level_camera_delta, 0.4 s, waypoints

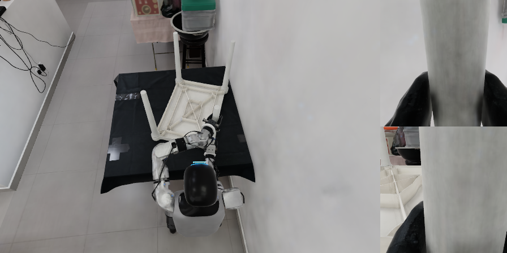R 124 1064 601, 14 -10 98, 99 -2 -15, 40. L 129 819 590, 48 17 86, -87 -1 49, 32. Camera 1159, -1 84 55, 100 1 0

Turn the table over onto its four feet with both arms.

R537361503488485462460 L457372521489485461468
